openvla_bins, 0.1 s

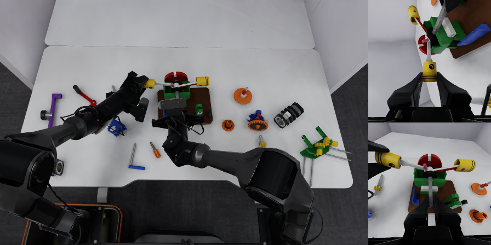R -20 -44 817, -1 -52 85, 99 -10 -4, 9. L -135 -130 801, 49 -57 66, -29 61 74, 32. Camera 849, 2 -39 -92

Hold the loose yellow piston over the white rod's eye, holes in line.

128 128 128 128 128 128 0 129 128 128 128 128 128 0
